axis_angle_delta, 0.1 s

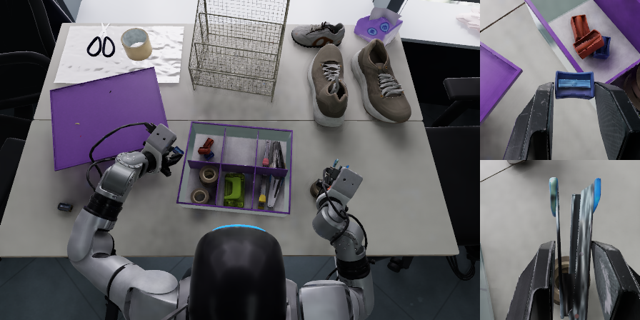R 293 -237 87, 77 -29 -56, -46 -87 -18, 22. L 363 168 88, 56 -44 -70, -63 -78 -1, 24. Camera -2 7 851, 41 -1 -91, 1 -100 1

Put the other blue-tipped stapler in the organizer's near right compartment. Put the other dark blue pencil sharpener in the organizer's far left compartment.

right position: -0.3 4.5 0.1; rotation: -0.10 -0.26 0.96 6.3; gripper: 0.0
left position: 2.0 -2.4 -0.3; rotation: 0.94 0.18 0.28 3.7; gripper: 0.0
